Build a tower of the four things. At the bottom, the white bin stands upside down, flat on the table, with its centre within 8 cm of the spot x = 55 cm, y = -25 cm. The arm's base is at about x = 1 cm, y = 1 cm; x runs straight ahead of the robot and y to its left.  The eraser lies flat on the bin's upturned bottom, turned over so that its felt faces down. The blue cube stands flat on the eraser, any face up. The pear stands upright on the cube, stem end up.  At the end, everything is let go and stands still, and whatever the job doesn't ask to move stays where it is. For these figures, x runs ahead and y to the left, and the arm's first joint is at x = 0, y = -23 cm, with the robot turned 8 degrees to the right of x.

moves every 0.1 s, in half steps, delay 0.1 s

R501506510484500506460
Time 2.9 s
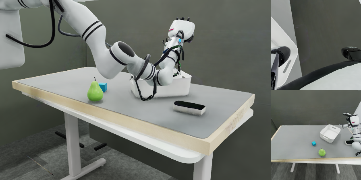C516 R549520524497522597545413521094e491526424

R503512519470500511460
R500516521462500515460
R500522521461502516477
R497524521462502518488
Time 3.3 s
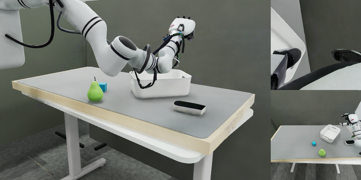C516 R550523527496541591552423537052e492523419

R499524520464504516500
R498526518464506516500
R495526518465508518500
R488526516468508518500
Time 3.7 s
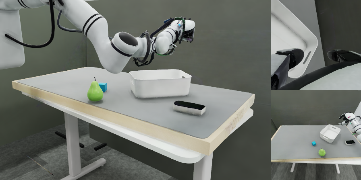C516 R550528531495564577561441553046e493521419

R482528516468510518500
R478532514466512517500
R472532514468514515500
R464532511468516512500
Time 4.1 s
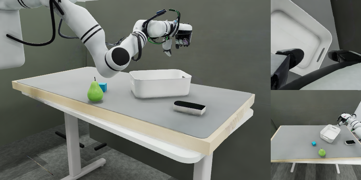C516 R547535533492580560571463560046e487531434

R457534509467516511500
R444534507468516510500
R437532505470518508500
R456520505481512506500
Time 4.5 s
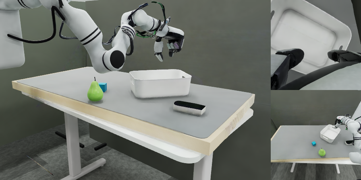C516 R536543534491592538581484556045e481533452

R453518504484512506500
R445522498480516505500
R433524503480514505500
R435520502483516502500
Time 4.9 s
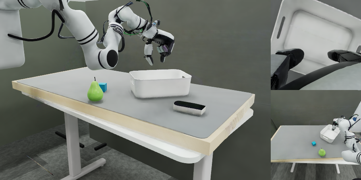C516 R526548534491596526587494549045e474533463

R432522502483516502500
R426526502481516503500
R456514502489510502500
R459512502489510499500
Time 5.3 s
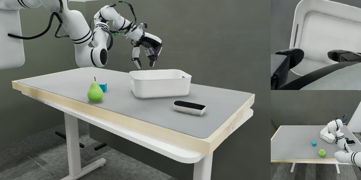C516 R515552534492598517591500541045e466533470

R459514499487516498500
R449518503487512498500
R463512501490510498500
R472508501492508500500
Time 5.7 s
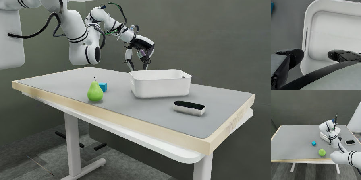C516 R507555534495599510595502532045e459531475

R479508500493510498500
R483510502493510495500
R486510499492508497500
R487508501493508498500
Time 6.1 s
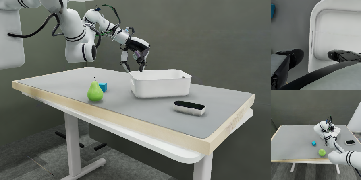C516 R503557534497600505597502526045e455530478

R487506501495510497500
R487508501493508495500
R489506499495506497500
R493502501
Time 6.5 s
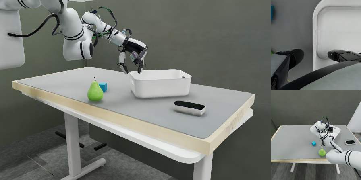C516 R500559534499600500598501519045e453528481

hold
hold
hold
R499512501
R499524501
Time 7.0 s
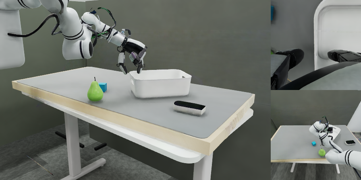C516 R500559534500600501598500518045e452528481

R499530499
R500524497
R501520499
R501518499
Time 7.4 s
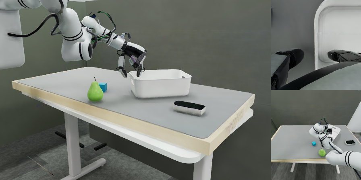C516 R500564535499600501598501519045e452529480

R501516499
R501516499
R503516497
R502510496
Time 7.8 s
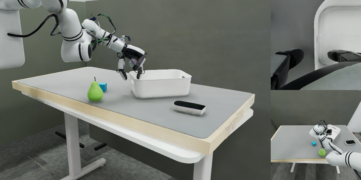C516 R500567535499600501598501519045e452530479

R500504497
hold
hold
R501502499500500500460
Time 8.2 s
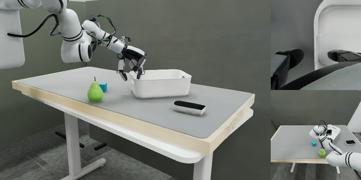C516 R500567534500600500598500519045e452530479

R501502499500500500460
R501502499500500500470
R500500500500500500490
hold
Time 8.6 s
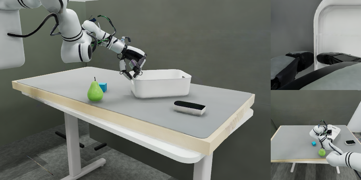C516 R500568534500600500598500519003e452530479

hold
R500452500
R500406500
R502376509
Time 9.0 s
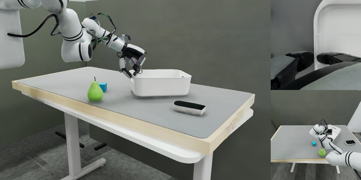C516 R500562533499600498598501519003e452528481

R500376508
R498392507507510505500
R497408505511518509500
R493420501512526516500
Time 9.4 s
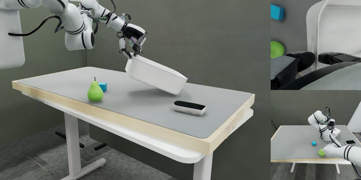C516 R499541534497600501599503515003e454517490

R489424499512530522500
R485426498509528525500
R480426496509526525500
R479428497510526526500e499406525
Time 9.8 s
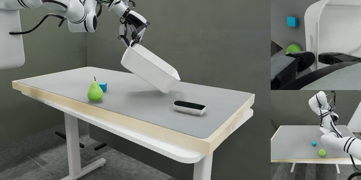C516 R497527533482598509598519496003e455501497

R480432496510524529500e499406517
R489458499508512517500
R496482501504504504500
hold
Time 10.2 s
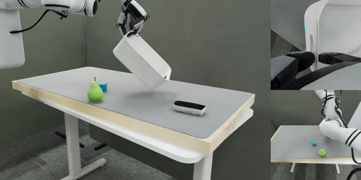C516 R494517532469594517593534485003e456487501

hold
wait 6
R493478498504508513500
R485458495507516526500
R488450495511520530500
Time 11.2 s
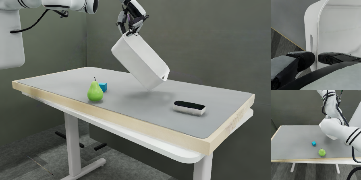C516 R492514532462590521589542480003e458482500

R486454496512520532500
R487462498514518533500
R487466498514516533500e524444484
R492472500515516535500e524454484
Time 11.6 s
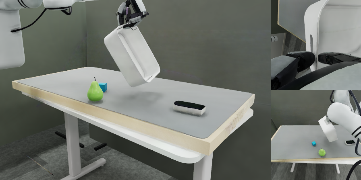C516 R489506532447577535573563474003e464470498

R494474503517518534500
R498480507518516532500
R497484508520514531500
R497490511520516531500
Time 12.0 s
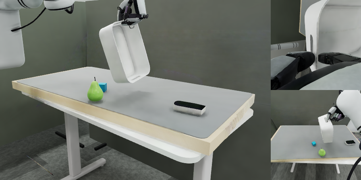C516 R488502533438561549557578474003e468465495

R499492514521516532500
R502500517522514531500e514508495
R503502519524516530500e507510499
R506508524522516528500
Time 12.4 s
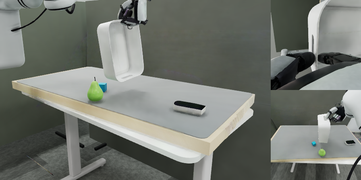C516 R488501536433538564536592482003e473466494

R506512527525516528500
R510516532527516527500
R511518533527516527500
R512520538527514527500e504522502
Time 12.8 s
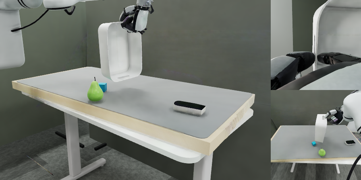C516 R490503542436514576516599496002e475471494

R513522542528516526500e501520501
R517526546528516523500
R514528549528516523500
R517532552530516524500
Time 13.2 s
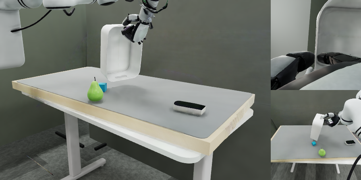C516 R493509552446485583498599517002e475478494

R520534555531516523500
R522536558530518522500
R521534559529518520500
R514522536518510514500
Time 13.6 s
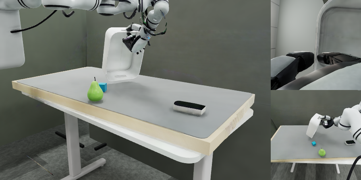C516 R496515562458463583487593535002e476486494

R516524536518510514500
R523530547525514516500
R517524534518510511500
R518526487504504504500
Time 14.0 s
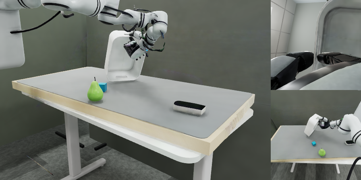C516 R499522571469449580482586548003e479494491

R521530454497502500500
R526540442493502498500
R521532460494502500500
R521540457494502500500
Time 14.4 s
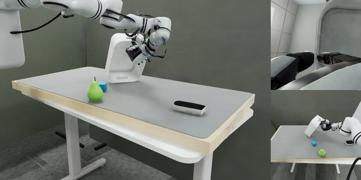C516 R502525564469449580482586547002e481497489

R520550447493500498500
R524556443490502498500
R519544459493502498500
R515536465
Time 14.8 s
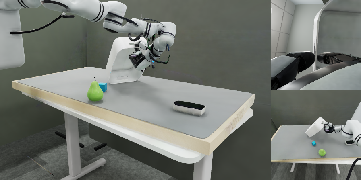C516 R506532555468452582483588545002e484501486

R512532468
R510530469
R507526475
R505520479
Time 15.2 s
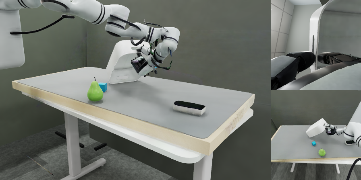C516 R508538549469453582484588544002e487504482

R505518482
R507516483
R506514486
R506514486
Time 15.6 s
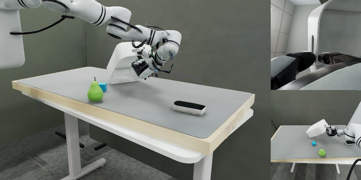C516 R509540547468453582483588544002e488506480

R508514485497502500500
R508510488
R506508492
R506506495
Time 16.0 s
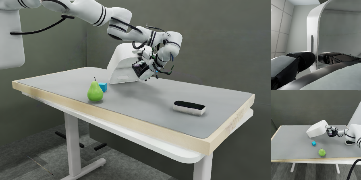C516 R509541545469453583483588543002e488506479

R504506496
R504506496
R504506496
R504504496
R503502497
hold
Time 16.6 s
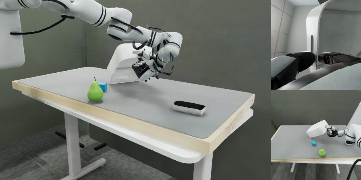C516 R509542544469454583483589543002e488507479

hold
hold
hold
R507510481486500494540
R515518460470498487540
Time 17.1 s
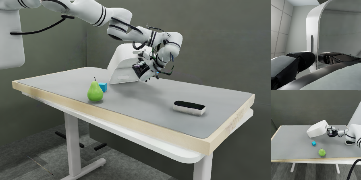C516 R510543543469456584484590541005e489507479

R512536465475498490540
R504548480489498497540
R501566480490498498536
R501542486494500500526
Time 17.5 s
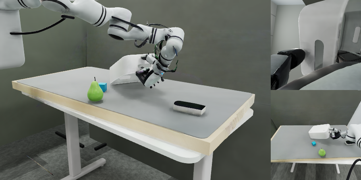C516 R513554536466473590491596525049e489507478

R498542491490500498517
R497554494485498495511
R496556493482498495507
R498544486476498492506
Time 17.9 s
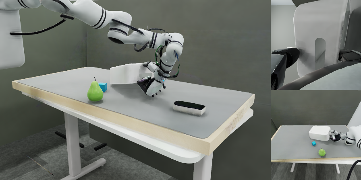C516 R514562534466481592494598518062e489510477

R501540477469498490500
R502530482474498491500
R499514490476498492500
R499508493472498490500
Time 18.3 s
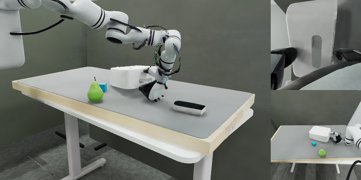C516 R516570530465502594501600499067e486510479

R496502498481498493500
R494496500489498497500
R496496496490498498500
R498498491487498498500
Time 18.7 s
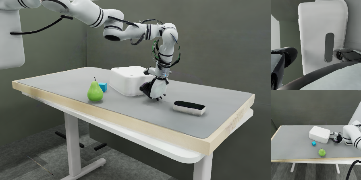C516 R517571527465518592507598484068e483508483

R498498491487500498500e491502505
R496498493488498495500e490504507
R493500495490498498500
R492500500
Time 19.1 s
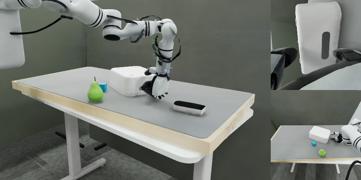C516 R518571525466526590510596476067e482508484

R493498504
R493496507
R494496505
R494496505
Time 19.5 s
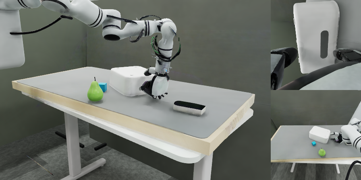C516 R518572525466528590510596474067e482508484

R494498503
R496498501
hold
hold
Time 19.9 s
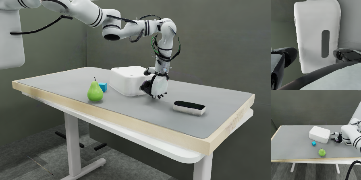C516 R517571525466527590510596474067e482507484

hold
R510480472500496497507
R522458443499494496507
R527466449492488488505
R517484471487476482500
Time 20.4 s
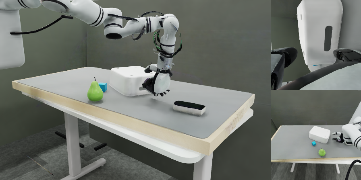C516 R520566517461531587515595473068e484506484

R511492485486470481500
R514496485486470478500
R514498482486470478500
R512498484486470481500
